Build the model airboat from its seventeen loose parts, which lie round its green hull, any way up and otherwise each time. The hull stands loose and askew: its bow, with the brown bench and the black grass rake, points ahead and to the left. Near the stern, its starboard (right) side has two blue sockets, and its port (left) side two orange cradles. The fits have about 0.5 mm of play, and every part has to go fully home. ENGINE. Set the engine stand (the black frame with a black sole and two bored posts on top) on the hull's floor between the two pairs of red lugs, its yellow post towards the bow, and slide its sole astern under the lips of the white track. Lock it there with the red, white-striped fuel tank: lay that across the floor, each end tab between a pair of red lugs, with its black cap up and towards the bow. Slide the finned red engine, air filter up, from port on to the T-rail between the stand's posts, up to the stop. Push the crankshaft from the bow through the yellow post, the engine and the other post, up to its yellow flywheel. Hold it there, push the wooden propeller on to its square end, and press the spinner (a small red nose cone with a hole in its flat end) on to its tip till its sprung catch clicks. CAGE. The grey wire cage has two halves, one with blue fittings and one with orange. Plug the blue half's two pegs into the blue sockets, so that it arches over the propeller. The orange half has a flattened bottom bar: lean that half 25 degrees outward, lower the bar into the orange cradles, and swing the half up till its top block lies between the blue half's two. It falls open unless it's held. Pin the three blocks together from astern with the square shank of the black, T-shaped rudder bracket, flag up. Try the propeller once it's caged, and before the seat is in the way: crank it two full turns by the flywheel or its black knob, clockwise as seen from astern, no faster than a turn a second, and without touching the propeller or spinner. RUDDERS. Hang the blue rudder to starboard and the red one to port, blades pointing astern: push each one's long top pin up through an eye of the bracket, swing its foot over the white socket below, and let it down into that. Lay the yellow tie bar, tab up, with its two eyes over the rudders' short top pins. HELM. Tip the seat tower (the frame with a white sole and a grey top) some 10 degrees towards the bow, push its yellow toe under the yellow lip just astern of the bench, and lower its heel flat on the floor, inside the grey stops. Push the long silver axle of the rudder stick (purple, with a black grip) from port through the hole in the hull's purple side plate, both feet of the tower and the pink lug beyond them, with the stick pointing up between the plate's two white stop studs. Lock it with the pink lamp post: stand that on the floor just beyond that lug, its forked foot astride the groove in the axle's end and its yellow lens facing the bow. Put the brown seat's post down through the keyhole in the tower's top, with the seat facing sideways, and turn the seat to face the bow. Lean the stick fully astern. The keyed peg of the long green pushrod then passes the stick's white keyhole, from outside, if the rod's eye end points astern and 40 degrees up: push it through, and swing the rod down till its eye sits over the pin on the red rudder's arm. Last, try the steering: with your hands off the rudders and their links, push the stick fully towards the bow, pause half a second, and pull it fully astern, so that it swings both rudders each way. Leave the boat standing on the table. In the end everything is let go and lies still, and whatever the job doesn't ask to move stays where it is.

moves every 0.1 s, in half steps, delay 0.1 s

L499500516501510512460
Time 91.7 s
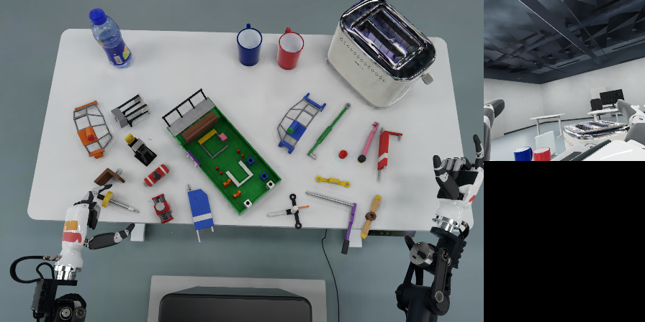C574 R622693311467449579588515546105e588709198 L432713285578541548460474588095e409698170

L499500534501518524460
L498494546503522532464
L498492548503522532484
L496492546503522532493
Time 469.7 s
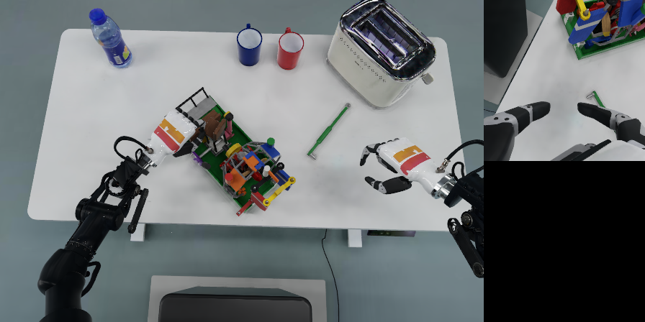C574 R572700301447584499467480592026e616636216 L480728336562572529540438567000e416695247

L494508502e504508494
L498510498
L500504498
hold
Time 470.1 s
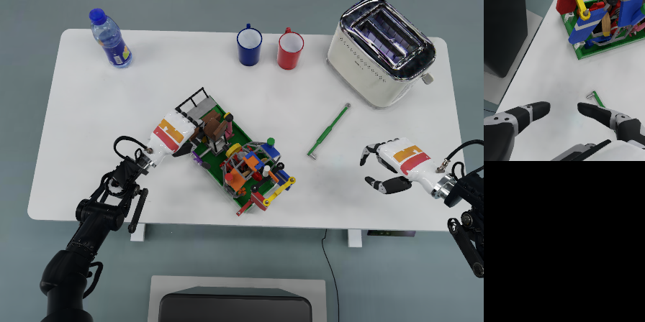C574 R572700301447584499467480592026e616636216 L479730336562573529540439568000e416695247

hold
hold
hold
L500500502
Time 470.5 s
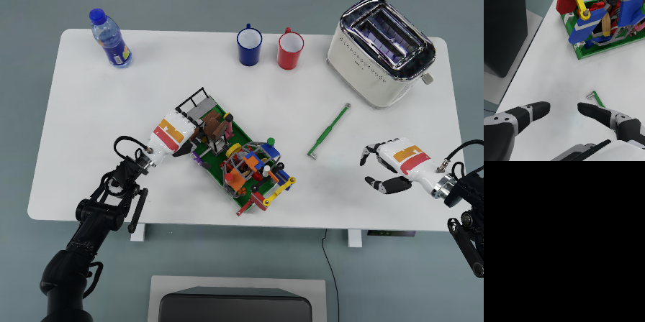C574 R572700301447584499467480592027e616636216 L479730336562573529540439568000e416695247

L500500506
L500500508
L500498508
L500498508
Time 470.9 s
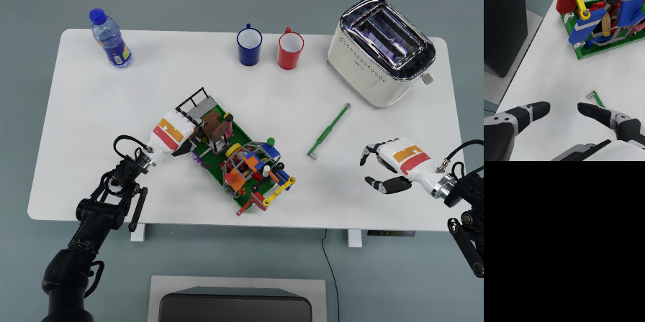C574 R572700301447584499467480592027e616636216 L479730337562573529540439568000e417695247

L500498508
L500498504
hold
hold
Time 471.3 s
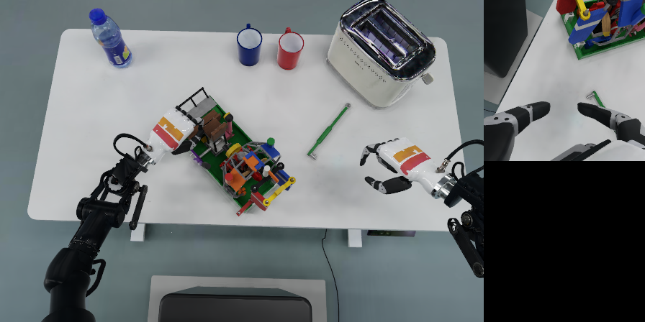C574 R572700301447584499467480592027e615636217 L478730337562573529540439568000e417695247

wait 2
R493520514507498486495 L490490494
R487542529515494471495 L479484487
R479552529517492467500 L457474478494496500500
R479552529515492469500 L445466472490494500500
R485532517507494482500 L455476482494494500500
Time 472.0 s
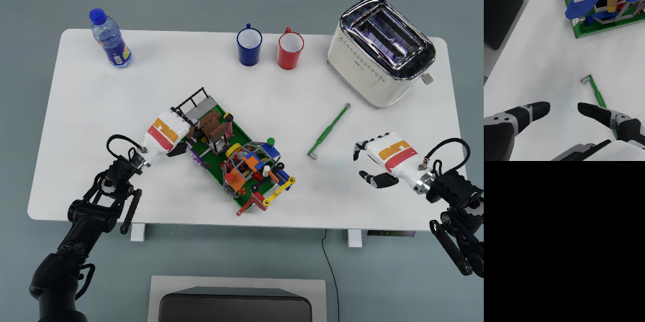C574 R571708307464593507460478589027e614636222 L475725334562573527539440570000e411694244

R487528515507496484500 L453480478492492502500
R489532521511496479500 L448474466486492501500
R483536517509494480500 L442470464486492501500
R485536519509494480500 L440476465486492503500
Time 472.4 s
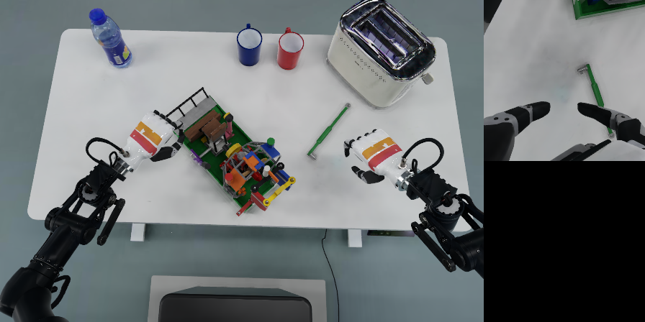C574 R568714311477596513454477586027e611637228 L467719329561575525536446576000e400690238

R485538521511494477500 L438472463486494503500
R487536521509494478500 L440472465488494503500
R487536521509496478500 L440474465486496503500
R487536523511496477500e481524533 L440474461484500505500
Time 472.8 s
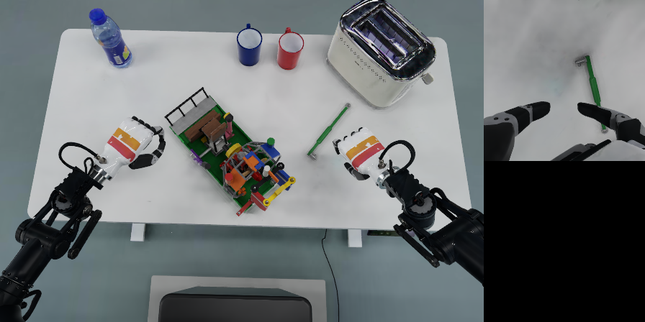C574 R566721315492598520448479582026e607639235 L456713322561577520532453582000e390682230

R485536519509494480500e481526531 L442472464486500507500
R487538521509496480500 L442470466486500507500e468456463
R487538523511494475500 L440470463486502507500e472454463
R487536521511494477500 L444478462484502507500
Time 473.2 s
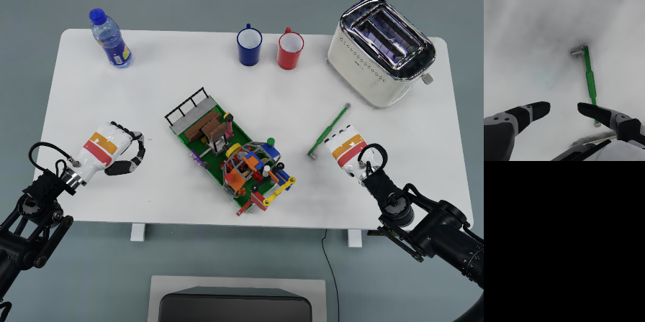C574 R564728320507596528442481579026e603644242 L446706315559580511534462586000e383673224

R487536521511496479500 L442476464482504507500
R487538523511496477500 L440468465484506507500
R487538521509494478500 L441470469486506509500
R487540521511494475500 L463484484492502506500
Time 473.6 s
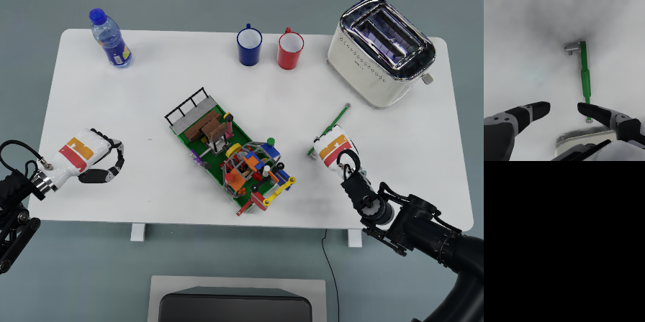C574 R561736325523590537436485575026e595650250 L435701307556583497540476588000e379663218

R487538523511496475500 L484494499
R485536519509496480500 L496496502
R490520510506496490500e492530504
R494518506504496490500e498528500
